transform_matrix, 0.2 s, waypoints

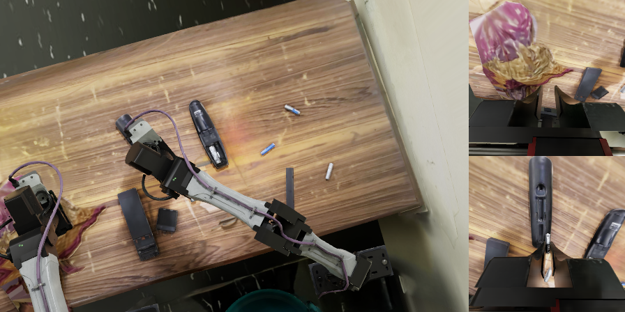R 404 104 46, 51 23 -83, 43 -90 1, 9. L 305 371 124, 37 10 -92, 21 -98 -2, 27. Camera 187 -36 1438, 13 -3 -99, -25 -97 0
right matrix: 0.745 0.428 0.512 0.404 0.361 -0.904 0.230 0.104 0.561 0.014 -0.828 0.046; gripper: 0.009
left matrix: 0.904 0.214 0.369 0.305 0.192 -0.977 0.097 0.371 0.381 -0.016 -0.924 0.124; gripper: 0.027

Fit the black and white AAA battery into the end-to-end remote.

right matrix: 0.717 0.410 0.564 0.416 0.318 -0.912 0.260 0.114 0.620 -0.007 -0.784 0.066; gripper: 0.000
left matrix: 0.890 0.199 0.411 0.311 0.179 -0.980 0.085 0.368 0.420 -0.002 -0.908 0.130; gripper: 0.028
